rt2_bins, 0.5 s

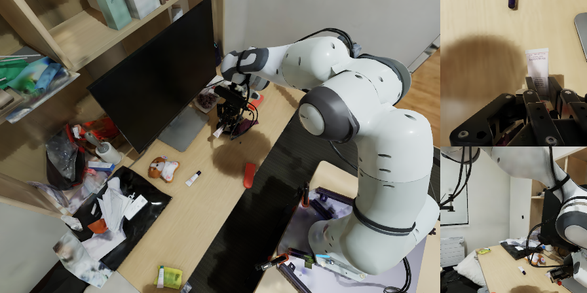R 578 -171 119, 5 60 -80, 100 -10 -1, 20. Camera 291 279 921, 26 -39 -88, -83 -56 0

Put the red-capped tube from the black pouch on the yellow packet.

0 90 226 123 129 129 160 255
